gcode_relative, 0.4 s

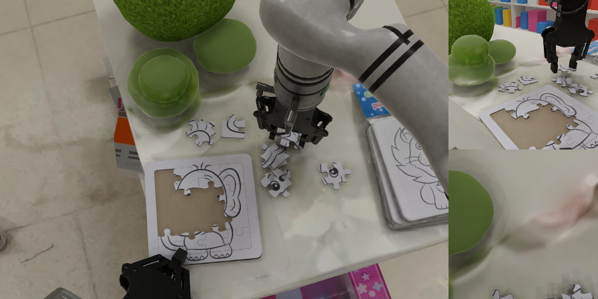R 452 -108 24, 5 -1 -100, -57 -82 -2, 33. L 344 66 13, 61 -65 -45, -73 -68 0, 0. Camera 125 79 839, 37 -12 -92, -30 -95 0

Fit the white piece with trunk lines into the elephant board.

T1 G91 G1 X-15.8 Y28.4 Z10.2 A0.1 B-0.9 C-16.8 S26.2
